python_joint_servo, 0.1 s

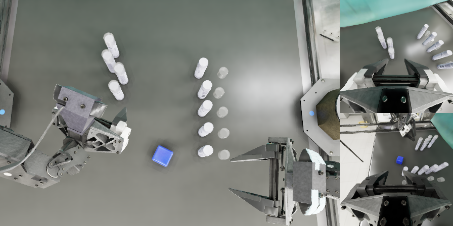R joints 51 -14 55 97 -46 -62, -148 -157 149, 8 85 -52, 100 -9 1, 49. L joints -27 8 33 56 66 -126, -5 109 111, 69 -31 -65, -39 -92 3, 51. Camera -137 -3 677, 21 -3 -98, 1 -100 4
right.servo_j([0.894, -0.237, 0.960, 1.692, -0.802, -1.075])
right.gripper.move(0.049)
left.servo_j([-0.464, 0.133, 0.569, 0.974, 1.157, -2.201])
left.gripper.move(0.051)

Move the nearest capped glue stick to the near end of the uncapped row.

right.servo_j([0.902, -0.240, 0.947, 1.709, -0.811, -1.091])
right.gripper.move(0.050)
left.servo_j([-0.455, 0.169, 0.601, 0.976, 1.152, -2.235])
left.gripper.move(0.052)
